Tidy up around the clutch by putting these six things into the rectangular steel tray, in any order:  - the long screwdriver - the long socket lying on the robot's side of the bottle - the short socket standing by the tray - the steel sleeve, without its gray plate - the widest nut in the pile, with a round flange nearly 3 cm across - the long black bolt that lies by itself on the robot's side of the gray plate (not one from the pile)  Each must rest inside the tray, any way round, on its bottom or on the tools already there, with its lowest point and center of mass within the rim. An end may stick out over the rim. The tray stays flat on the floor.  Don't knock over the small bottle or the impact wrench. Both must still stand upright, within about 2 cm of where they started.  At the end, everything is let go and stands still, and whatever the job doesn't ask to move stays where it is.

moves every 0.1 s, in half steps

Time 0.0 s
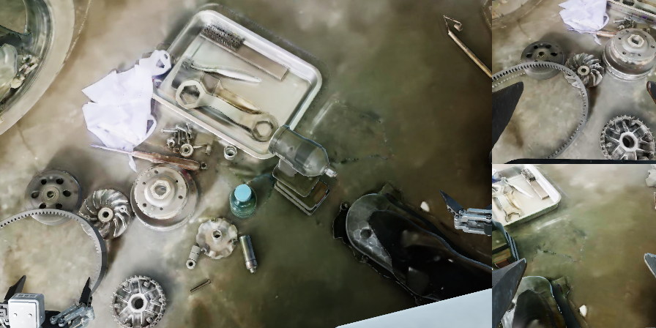C574 R589746317467559573589493546101e639655188 L425749281506561579600500493102e447662142

L510508500488498499460
L521516499476496498460
L548522507459496499460
L564534507443494499460
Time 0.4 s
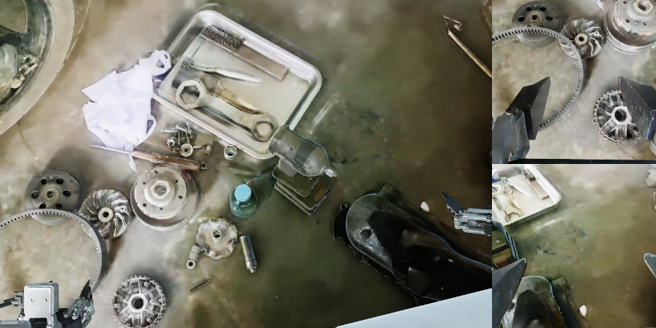C574 R589746317467559573589493546101e639655188 L429757278502580560600498499053e441665147

L580530519440500500464
L583536515438508502477e202432754
L587570481418518507491e238432837
L583592454402526516500e303438897
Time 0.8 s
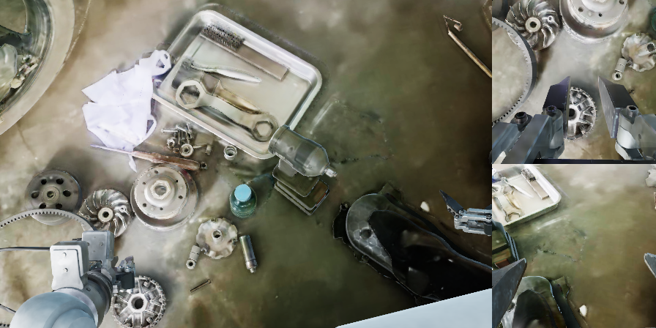C574 R589746317467559573589493546101e639655188 L453761289513591540599488495024e410667177

L556604435404548531500e366420920
L532612425410568542500e424394944
L499610426430588551500e463368925
L466604436452604556500e499356896
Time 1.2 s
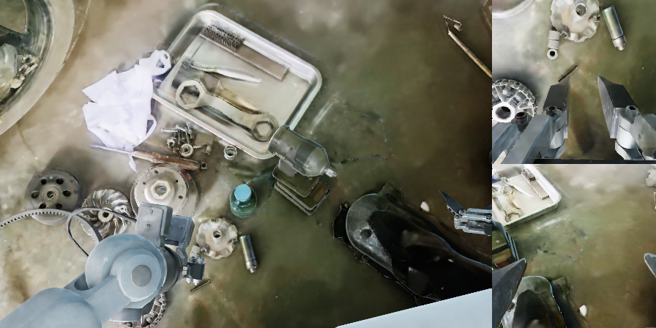C574 R589746317467559573589493546101e639655188 L481772285523596512594481474024e402667218

L433602453472616557500e527352854
L413598469489622555500e553362808
L408598489499622547500e575386756
L427594503506612536500e596420703
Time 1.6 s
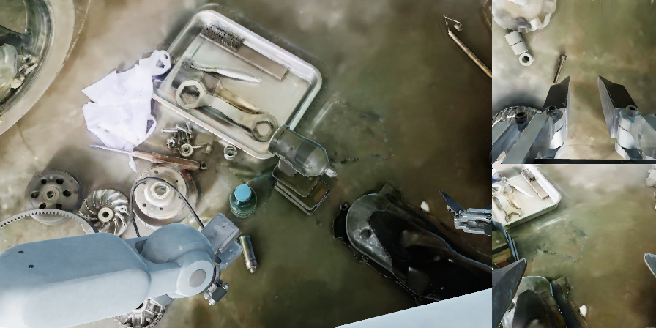C574 R589746317467559573589493546101e639655188 L485787279508600498562493422024e408656258

L444578511505570522500e580460624
L472558506500522508500
L487530503
L498510501e510500509
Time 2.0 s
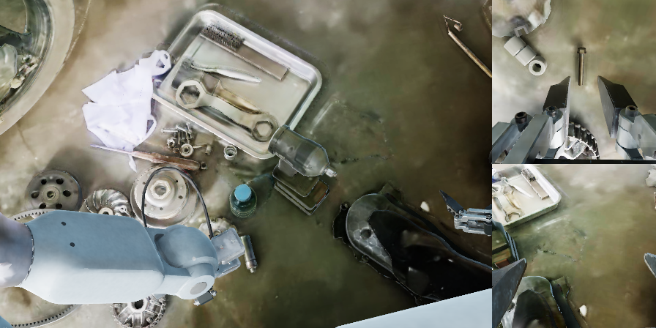C574 R589746317467559573589493546101e639655188 L480797280502600498545498411024e418652272

Le506496508
hold
hold
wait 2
L503504503500504500500
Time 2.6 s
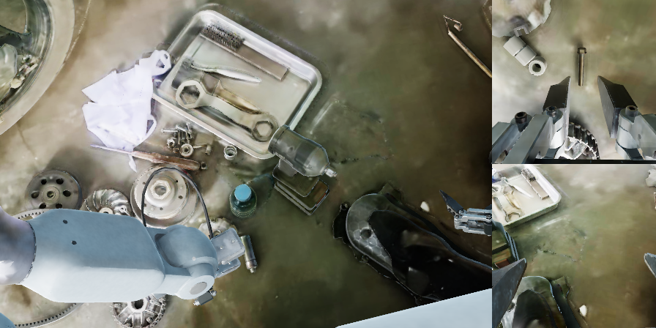C574 R589746317467559573589493546101e639655188 L480797280502600498544498410024e420652273

L505508505500510502500
L504508507501510502500e534484537
L503510507502508500500e539478542
L498510508500508502500
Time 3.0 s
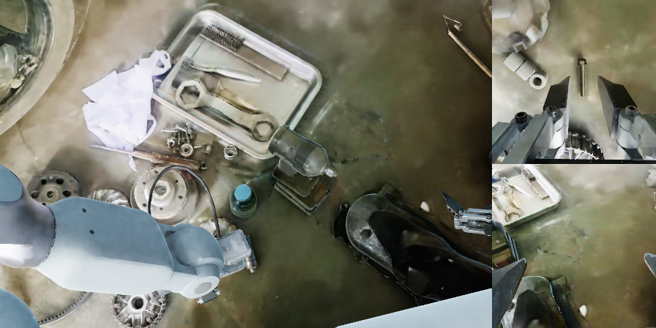C574 R589746317467559573589493546101e639655188 L482799282501600499539498408024e425650279

L495510503500506502500
L499512504
L500514500500504500500e533490526
L500512498e538488530
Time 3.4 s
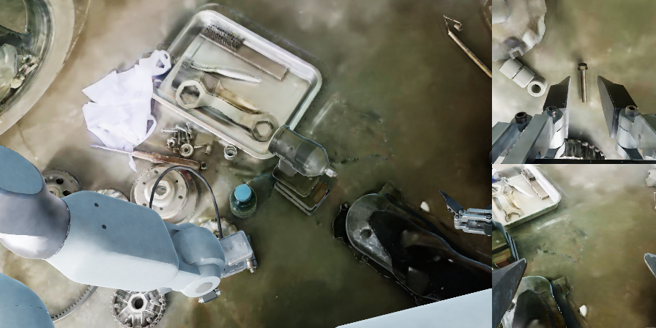C574 R589746317467559573589493546101e639655188 L483801282501600499536498407024e430649282

L493510503
L494512501
L500510498
L501510496
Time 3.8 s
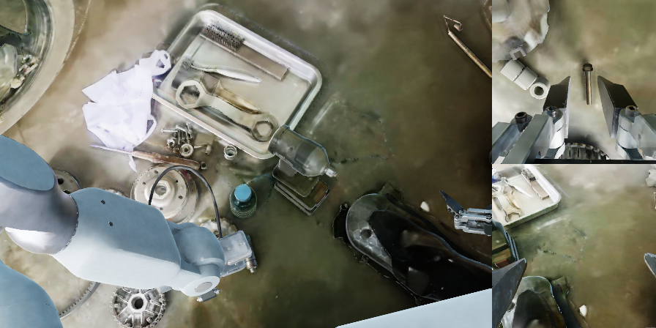C574 R589746317467559573589493546101e639655188 L482803283501600499536499407024e432649284

L500510498e515502508
L501510496e517500508
L498508500
L496508499
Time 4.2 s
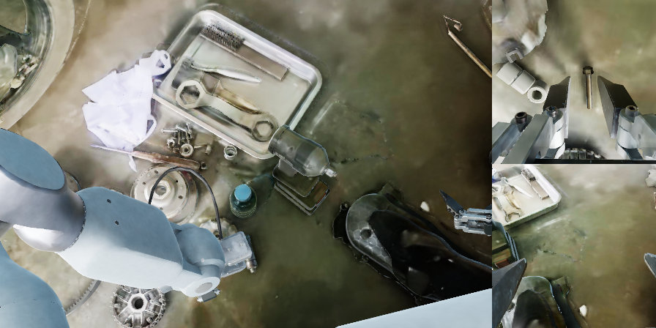C574 R589746317467559573589493546101e639655188 L482805283501600499536499407024e434650285

L499510498
L501510496
L500500500
hold
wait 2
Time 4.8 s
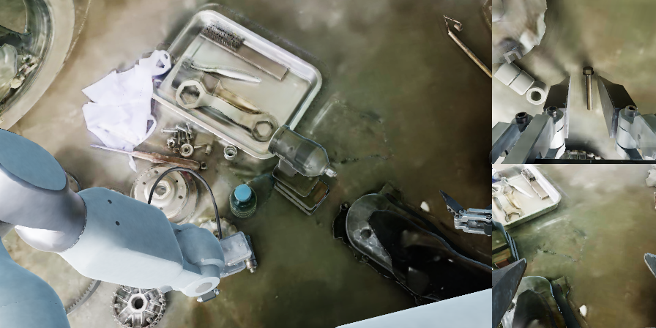C574 R589746317467559573589493546101e639655188 L482805283501600499536498407024e434650285

L500500500500500500476
L500498500500500500476
L500498500500500500487
L500500500500500500492
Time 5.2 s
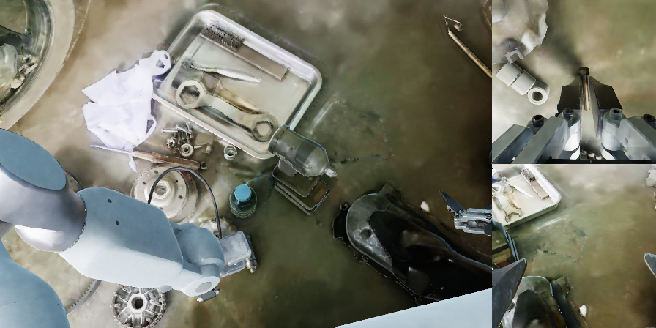C574 R589746317467559573589493546101e639655188 L482805283501600499536499407009e434650285

L500500498500500500492
L500500498500500500492
L500472500
L501444504500496500492
L504414534499484494492
L507398557499474487492
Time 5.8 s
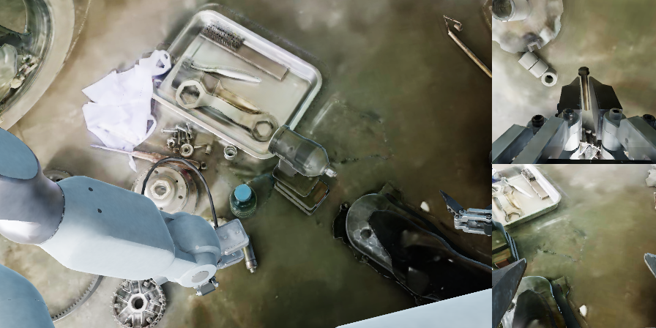C574 R589746317467559573589493546101e639655188 L482793286503600498543496410009e429641284

L506412598502460484492
L509434617502450482492
L511456636503442480492e476478488
L515468643501440478492e488496491
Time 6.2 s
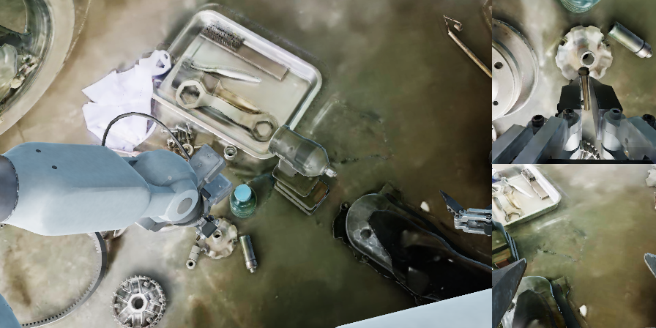C574 R589746317467559573589493546101e639655188 L484780309518598501572487432009e421633281

L521478645503438480492
L528486642503436480492
L545498632501438478492
L553504632501438478492
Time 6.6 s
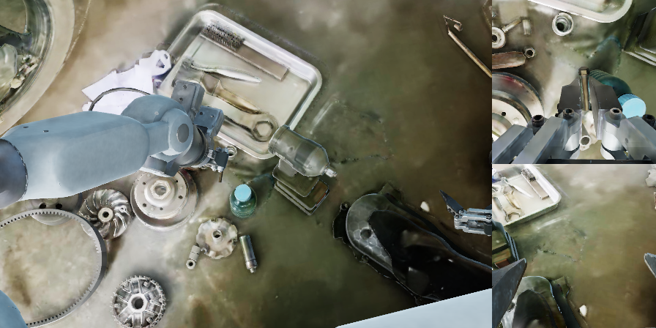C574 R589746317467559573589493546101e639655188 L491778336531594512592474471009e424640281

L562520621501440478492
L563532616501442480492
L556564591499454485492
L547586579501464488492e594606493
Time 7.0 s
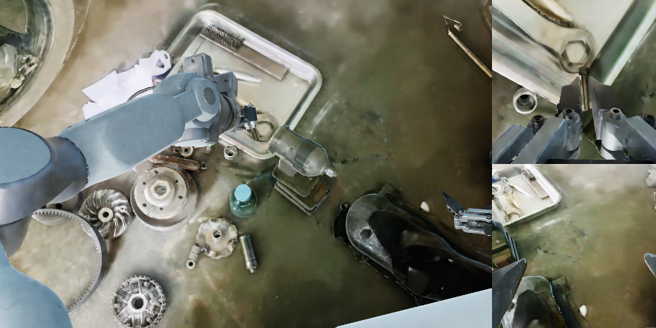C574 R589746317467559573589493546101e639655188 L505787357537589525592461505009e437655283

L526588547499478494492e584594485
L506578526499488498492
L496550518
L493534511
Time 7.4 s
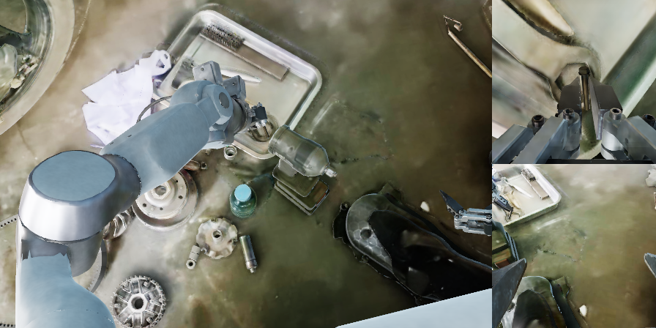C574 R589746317467559573589493546101e639655188 L509800362537589527590458512009e451668281

L493518504500500502514
L498510500500500502509
L498504501500500500507
hold
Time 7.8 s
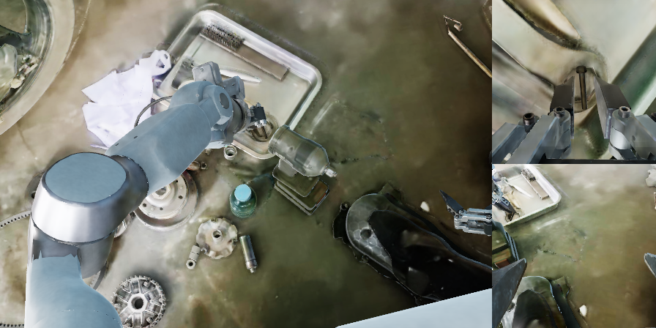C574 R589746317467559573589493546101e639655188 L508801363537589527590459512017e453669281

hold
hold
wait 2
L493482494
L488464489
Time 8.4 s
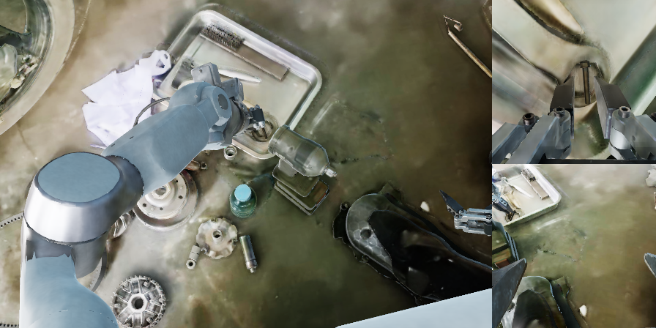C574 R589746317467559573589493546101e639655188 L507800361536589527591460512017e449668280

L473432475500498502500
L469412458
L459410437496502499500e378452459
L453416421496502501500e384460444
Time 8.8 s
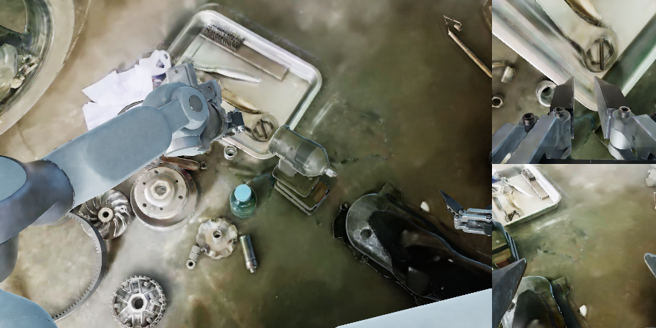C574 R589746317467559573589493546101e639655188 L495785351532591526592463514017e427658276

L452426407496500501500
L460432400494500501500
L474452385493500503520
L486468376493500503520
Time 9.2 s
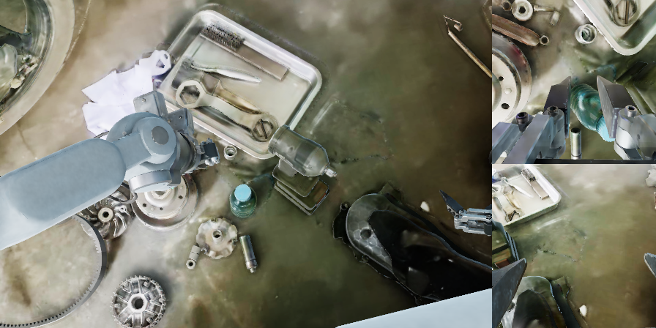C574 R589746317467559573589493546101e639655188 L484775330529593522593467517028e410651263

L518492364491502502513e460512435
L533508368493500504500e476532443
L559528372494498501500
L563540383494500501500
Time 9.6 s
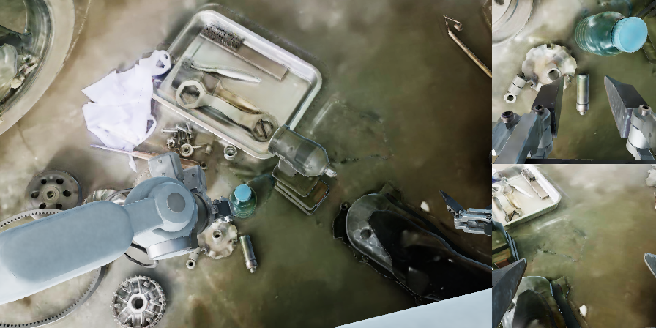C574 R589746317467559573589493546101e639655188 L490778305525595519594471519036e406656254

L553562406493500503500
L545574431e534566487
L522568466e530554487
L509556488
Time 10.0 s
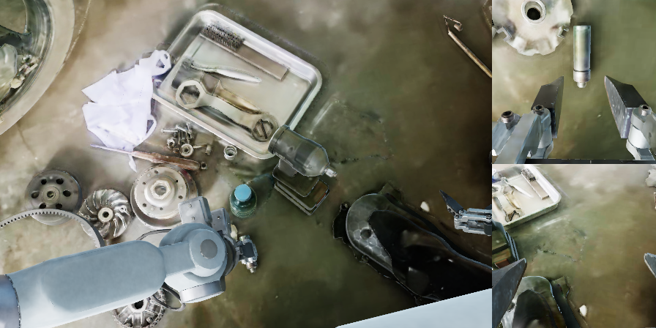C574 R589746317467559573589493546101e639655188 L498792292525596516594472520036e411666252

L500526508
L497508505
L499500506
L499500504
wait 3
L504512507498500500500
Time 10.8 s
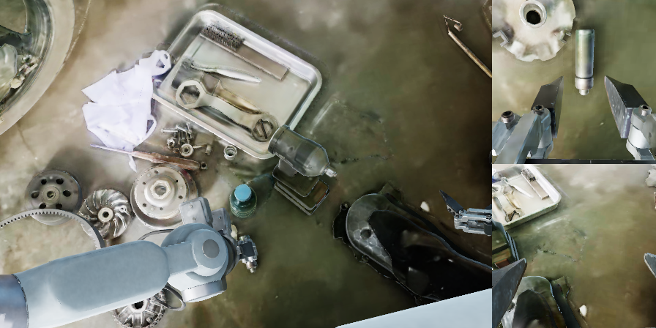C574 R589746317467559573589493546101e639655188 L498794293525596516594472520036e413668253

L509524512
L509534512
L507540506
L504534501
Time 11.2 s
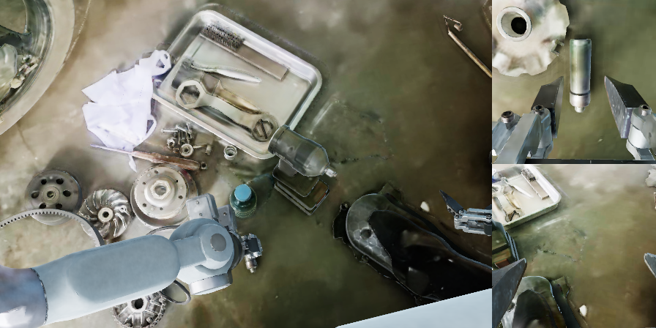C574 R589746317467559573589493546101e639655188 L501800296525596516594472520036e417671255

L502526500
L500516500
L500510498
L501504496500502502464
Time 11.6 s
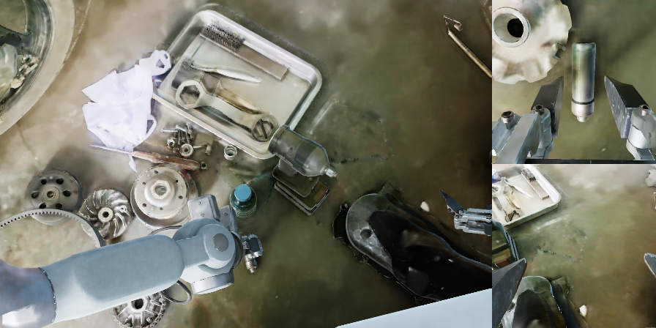C574 R589746317467559573589493546101e639655188 L501803296525596516594473520030e419673255

L501502496500502502464
L501500496500502500476e498504491
L500500498500500500481e498504491
L499500498498498500481
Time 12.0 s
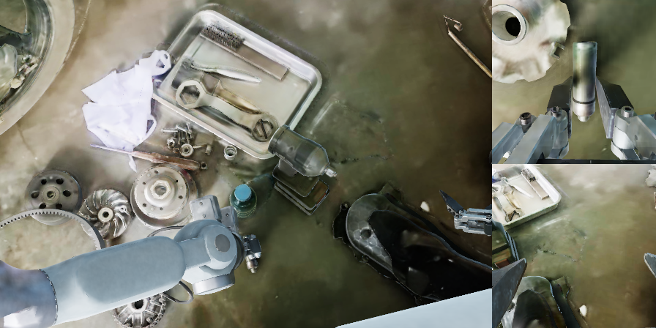C574 R589746317467559573589493546101e639655188 L501803296524596515594473520020e419674254

L499500498500500500480
hold
hold
hold
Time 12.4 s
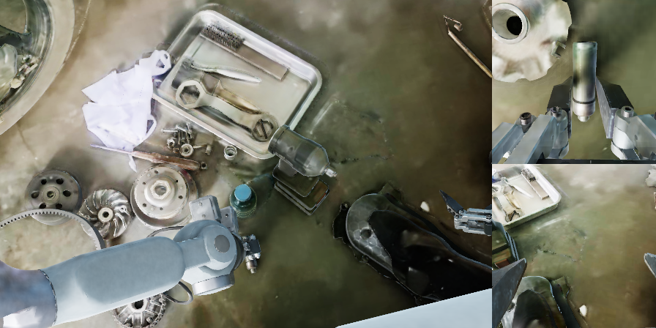C574 R589746317467559573589493546101e639655188 L501803296524596516594473520020e419673254

hold
L500484500
L500466500
L505426505
L507396506
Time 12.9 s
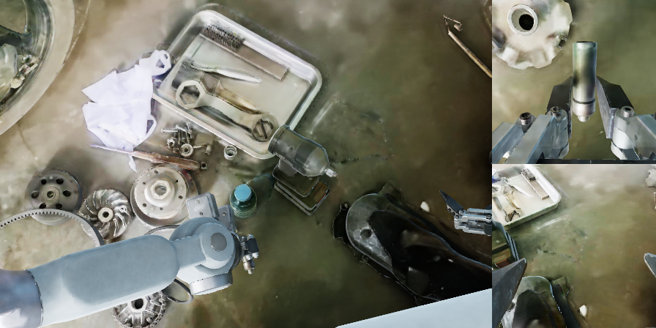C574 R589746317467559573589493546101e639655188 L499794295523596515594474520020e415670253

L508372518503498497490
L505364524503496497490e458464476
L488388567506484493490e467476474
L477418597507474489490
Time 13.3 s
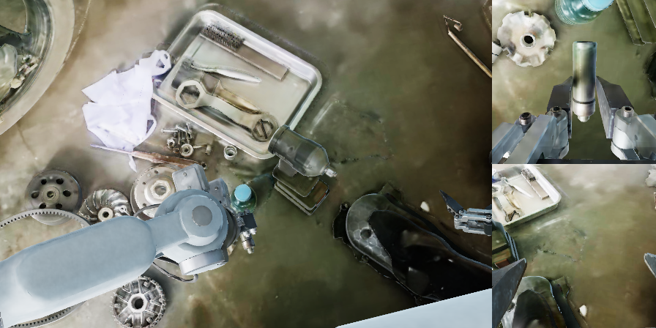C574 R589746317467559573589493546101e639655188 L498771303525595518592471527020e408663251

L458462624508466494490
L453490637508462494490
L462514637506462491490e529534509
L468522643508462494490e542546514
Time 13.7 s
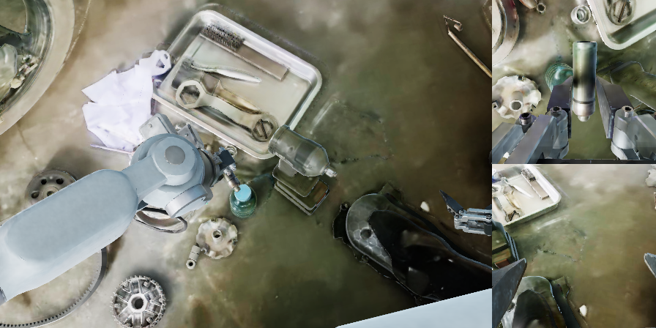C574 R589746317467559573589493546101e639655188 L490769329524593529580464548020e411665253

L487536635506462493490
L495542634506462491490
L500552630506464493490
L503558626503464495490e601552542
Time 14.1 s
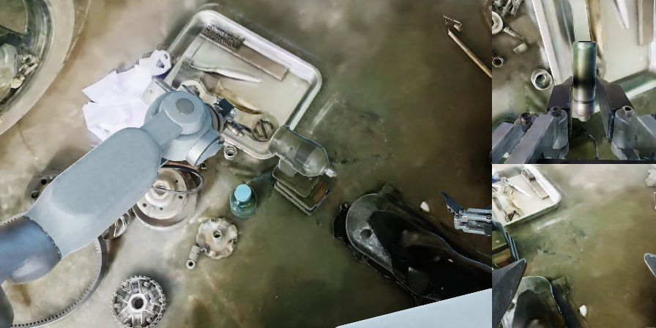C574 R589746317467559573589493546101e639655188 L491778356521590539563457565020e426674261

L510572613503468495490e616550542
L509586603503470495490
L495586567500480498490
L489576538498488500490
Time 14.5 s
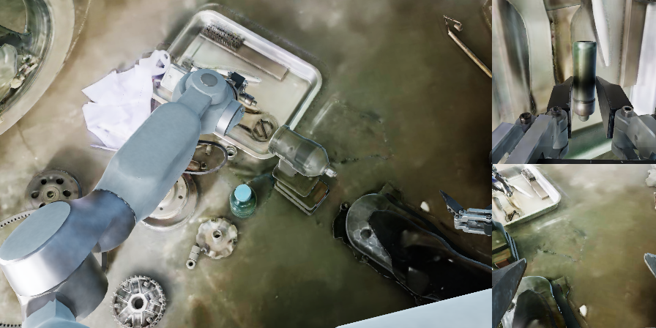C574 R589746317467559573589493546101e639655188 L496791373519588544551453572020e447680269

L483556519498494501490
L489536510
L490518508500498502514
L495506505500500502512
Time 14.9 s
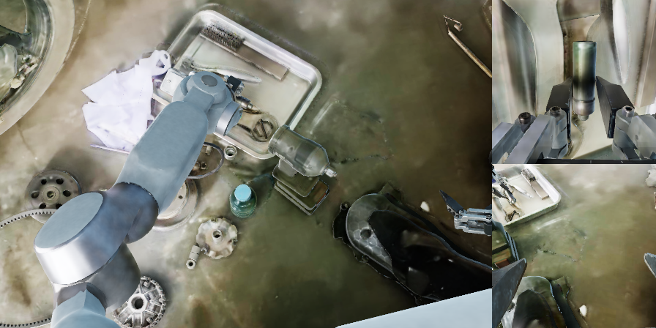C574 R589746317467559573589493546101e639655188 L494800375517588544549454574025e456681272

L501498504502500500510
L501498502
hold
hold
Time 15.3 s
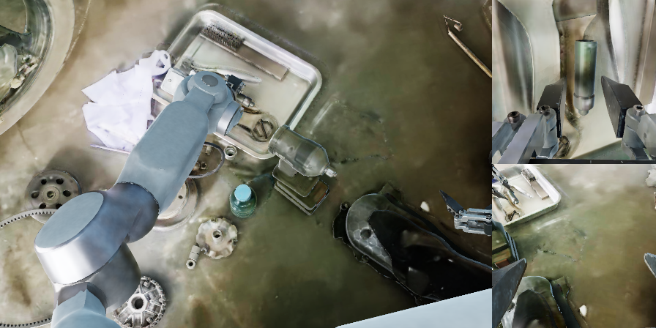C574 R589746317467559573589493546101e639655188 L494800375517588544549453574031e455681271

hold
L495484495
L490468489498500501500
L477446474492496500500
L469428466488494497500
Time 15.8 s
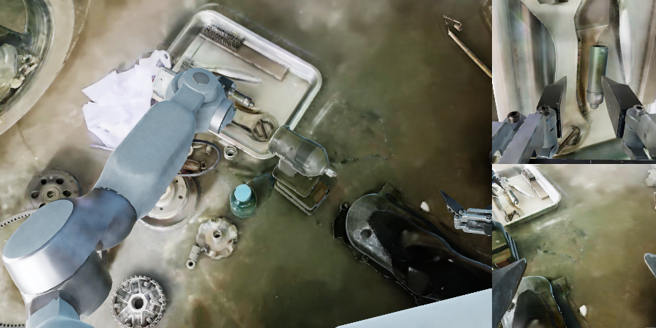C574 R589746317467559573589493546101e639655188 L488793370514591540548459577031e446680269

L442432458484490498500
L428444450478486499500
L414466445472482497500
L408482447471482499500
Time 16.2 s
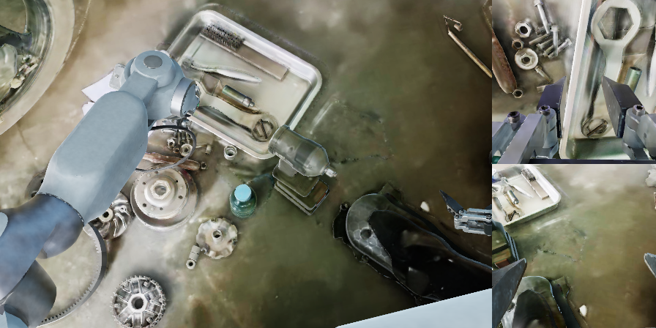C574 R589746317467559573589493546101e639655188 L471785357511597523538475589031e432676265

L404506444471482499500e486504482
L402522444471482499500e499512485
L414536447473480500500
L423536453477484501500
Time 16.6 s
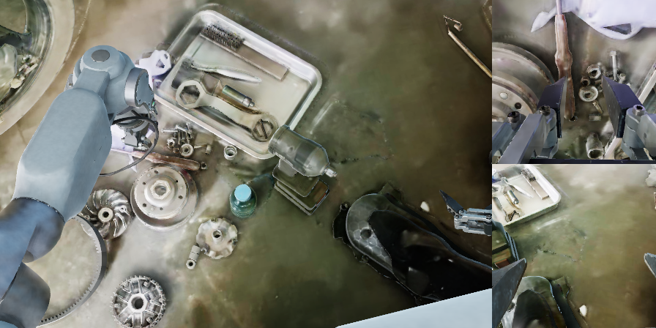C574 R589746317467559573589493546101e639655188 L452790345509600505527493596031e431677263

L457534473485490501500
L480534491494494501500
L500520498e521510505
L499506498e511508498
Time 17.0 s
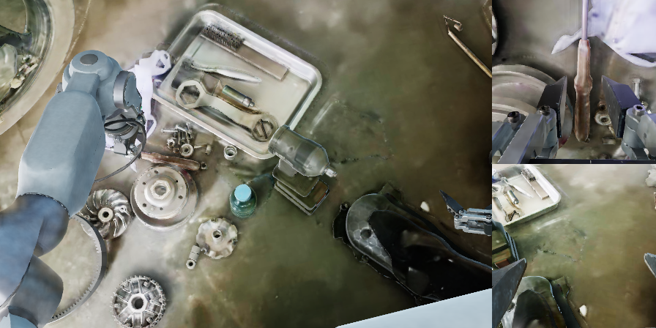C574 R589746317467559573589493546101e639655188 L447795342508600500524498597031e434677265

L504500501
L506500501
L504500501
L504498501
L504498501
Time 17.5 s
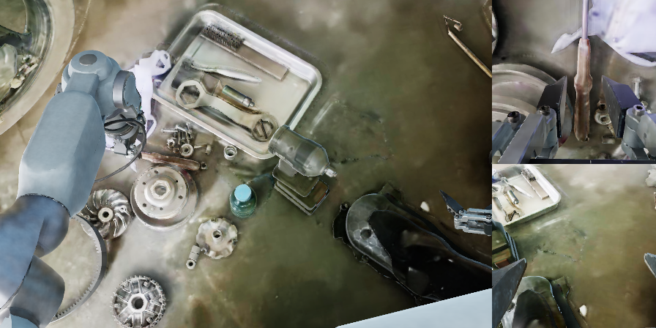C574 R589746317467559573589493546101e639655188 L448795342508600500524498597031e435678265

hold
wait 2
L504514501500502500500
L508526500500504500500
L504536499
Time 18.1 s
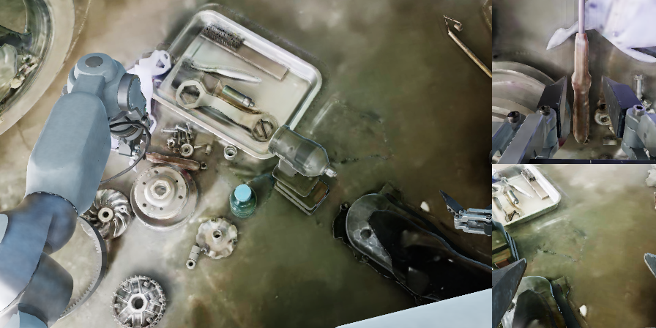C574 R589746317467559573589493546101e639655188 L450798343509600500526497597031e437678266

L496538499
L493530496
L491522496
L494514501
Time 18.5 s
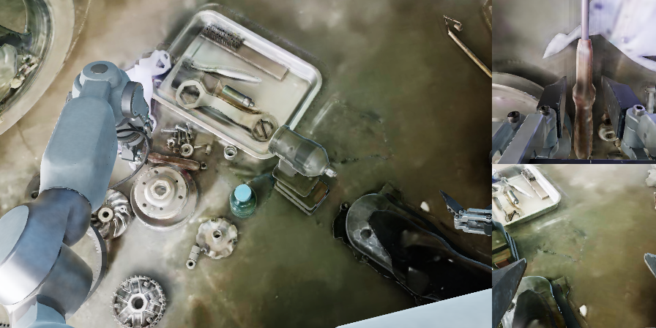C574 R589746317467559573589493546101e639655188 L450804342509600500526498597031e442679268

L496508501
L496502501500500500469
L496498501500500500469
L497498503500500500480
